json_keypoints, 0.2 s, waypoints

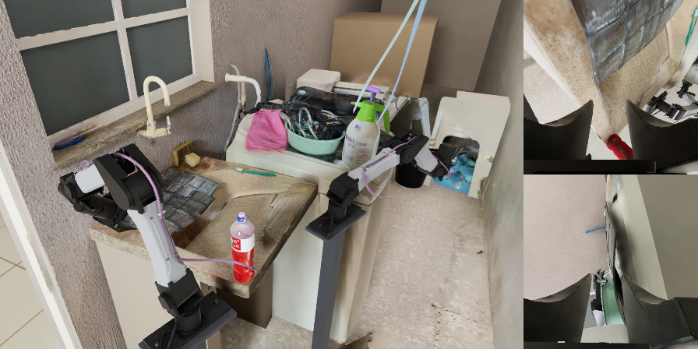R 28 -918 42, 82 -56 -8, 5 21 -98, 40. L 366 239 95, 25 -65 -71, 10 -72 69, 43. Camera -551 606 795, 61 -61 -51, -71 -71 0
{"right": {"points": [-70.8, -850.0, 51.5, 26.3, -924.1, 70.6, 29.1, -911.5, 12.5]}, "left": {"points": [336.3, 318.1, 181.2, 369.0, 216.9, 117.3, 362.7, 262.1, 73.7]}}

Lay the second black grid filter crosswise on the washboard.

{"right": {"points": [-59.5, -857.2, 47.5, 37.4, -931.8, 66.9, 40.2, -918.7, 7.6]}, "left": {"points": [336.5, 317.9, 181.5, 369.3, 216.5, 117.8, 363.0, 262.2, 73.7]}}
